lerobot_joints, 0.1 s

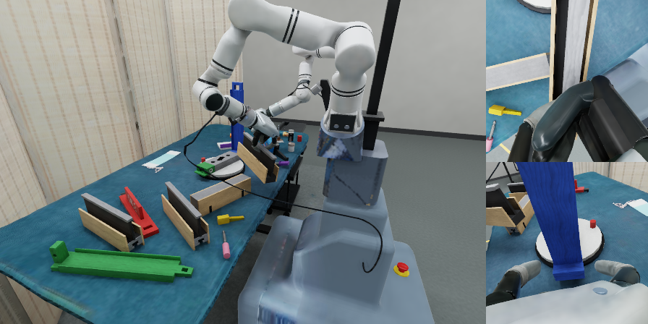R joints 55 -71 -9 -107 -32 65 27, 425 -202 138, 23 87 -43, 94 -32 -14, 67, tips -4 83 135, -13 139 153, -15 87 76, -34 79 72, -51 80 66. L joints -83 -67 28 -78 140 79 13, 253 111 163, 10 -4 -99, -62 -78 -3, 8, tips 0 96 114, 21 110 146, 21 87 84, 37 78 73, 54 80 67. Camera 1 906 486, 34 -85 -40, -93 -37 -1
{"right_j1.pos": 55.4, "right_j2.pos": -71.3, "right_j3.pos": -9.0, "right_j4.pos": -106.9, "right_j5.pos": -31.8, "right_j6.pos": 64.8, "right_j7.pos": 26.6, "right_grip.pos": 64, "right_thumb_x.pos": -4.5, "right_thumb_y.pos": 83.0, "right_thumb_z.pos": 135.3, "right_index_x.pos": -13.5, "right_index_y.pos": 138.9, "right_index_z.pos": 153.0, "right_middle_x.pos": -15.4, "right_middle_y.pos": 86.8, "right_middle_z.pos": 76.4, "right_ring_x.pos": -34.2, "right_ring_y.pos": 78.7, "right_ring_z.pos": 72.5, "right_little_x.pos": -51.4, "right_little_y.pos": 80.2, "right_little_z.pos": 66.2, "left_j1.pos": -83.4, "left_j2.pos": -67.4, "left_j3.pos": 28.2, "left_j4.pos": -78.0, "left_j5.pos": 140.0, "left_j6.pos": 78.8, "left_j7.pos": 12.9, "left_grip.pos": 8, "left_thumb_x.pos": 0.0, "left_thumb_y.pos": 96.2, "left_thumb_z.pos": 114.3, "left_index_x.pos": 21.0, "left_index_y.pos": 110.2, "left_index_z.pos": 145.8, "left_middle_x.pos": 21.2, "left_middle_y.pos": 86.7, "left_middle_z.pos": 83.7, "left_ring_x.pos": 37.0, "left_ring_y.pos": 77.7, "left_ring_z.pos": 72.6, "left_little_x.pos": 54.3, "left_little_y.pos": 80.3, "left_little_z.pos": 67.3}

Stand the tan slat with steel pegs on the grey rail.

{"right_j1.pos": 55.4, "right_j2.pos": -71.3, "right_j3.pos": -9.0, "right_j4.pos": -106.9, "right_j5.pos": -31.8, "right_j6.pos": 64.8, "right_j7.pos": 26.6, "right_grip.pos": 67, "right_thumb_x.pos": -4.5, "right_thumb_y.pos": 83.6, "right_thumb_z.pos": 134.9, "right_index_x.pos": -13.5, "right_index_y.pos": 138.4, "right_index_z.pos": 153.0, "right_middle_x.pos": -15.4, "right_middle_y.pos": 86.8, "right_middle_z.pos": 76.4, "right_ring_x.pos": -34.2, "right_ring_y.pos": 78.7, "right_ring_z.pos": 72.5, "right_little_x.pos": -51.4, "right_little_y.pos": 80.2, "right_little_z.pos": 66.2, "left_j1.pos": -80.6, "left_j2.pos": -65.1, "left_j3.pos": 27.1, "left_j4.pos": -83.4, "left_j5.pos": 134.0, "left_j6.pos": 75.1, "left_j7.pos": 13.5, "left_grip.pos": 0, "left_thumb_x.pos": 0.2, "left_thumb_y.pos": 95.9, "left_thumb_z.pos": 115.0, "left_index_x.pos": 21.0, "left_index_y.pos": 110.2, "left_index_z.pos": 145.8, "left_middle_x.pos": 21.2, "left_middle_y.pos": 86.7, "left_middle_z.pos": 83.7, "left_ring_x.pos": 37.0, "left_ring_y.pos": 77.7, "left_ring_z.pos": 72.5, "left_little_x.pos": 54.3, "left_little_y.pos": 80.3, "left_little_z.pos": 67.3}
